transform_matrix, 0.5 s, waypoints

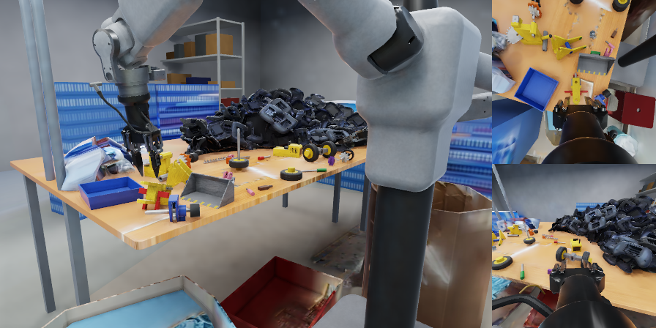R 354 -354 84, 89 23 -40, 25 -97 0, 49. L 431 472 99, 5 -15 -99, -96 -29 0, 45. Camera -249 853 295, 67 -71 -23, -73 -68 0
right matrix: 0.390 0.247 0.887 0.354 0.100 -0.969 0.226 -0.354 0.915 0.000 -0.402 0.084; gripper: 0.049
left matrix: 0.290 -0.956 0.049 0.431 -0.945 -0.294 -0.147 0.472 0.155 -0.004 -0.988 0.099; gripper: 0.045

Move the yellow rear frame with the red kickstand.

right matrix: 0.390 0.247 0.887 0.354 0.098 -0.969 0.226 -0.354 0.916 -0.001 -0.402 0.084; gripper: 0.048
left matrix: 0.299 -0.953 0.042 0.435 -0.939 -0.302 -0.165 0.469 0.170 0.010 -0.985 0.070; gripper: 0.044
